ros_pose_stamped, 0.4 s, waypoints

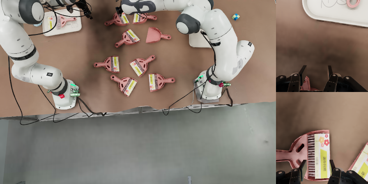R 561 69 65, 11 20 -97, 35 -92 -15, 51. L 552 325 87, -4 -24 -97, 96 25 -10, 48. Camera -315 8 1161, 22 -1 -98, -7 -100 -1
right_pose: {position: {x: 0.5613, y: 0.0691, z: 0.0647}, orientation: {x: -0.978, y: -0.173, z: -0.071, w: 0.088}}
right_gripper: {position: 0.0511}
left_pose: {position: {x: 0.5525, y: 0.3248, z: 0.0870}, orientation: {x: 0.603, y: 0.788, z: -0.107, w: 0.057}}
left_gripper: {position: 0.0482}

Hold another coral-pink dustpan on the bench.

right_gripper: {position: 0.0509}
left_pose: {position: {x: 0.5179, y: 0.2186, z: 0.0731}, orientation: {x: 0.575, y: 0.815, z: -0.043, w: 0.057}}
